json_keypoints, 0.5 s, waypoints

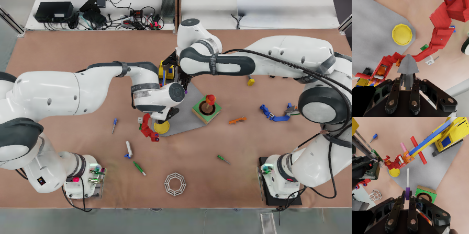R 368 -18 227, -26 4 -96, 81 -53 -24, 12. L 304 165 183, 24 40 -88, -63 75 18, 26. Camera -83 20 1058, 34 0 -94, 0 -100 0
{"right": {"points": [400.0, -22.3, 342.6, 355.1, -9.3, 230.9, 381.5, -26.5, 223.0]}, "left": {"points": [275.6, 116.1, 289.1, 289.3, 181.9, 187.0, 318.5, 147.2, 179.0]}}

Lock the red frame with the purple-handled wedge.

{"right": {"points": [399.8, -22.6, 342.8, 359.9, -12.6, 229.6, 376.5, -23.4, 224.6]}, "left": {"points": [282.3, 117.0, 270.2, 305.8, 172.6, 166.0, 318.6, 157.1, 162.6]}}
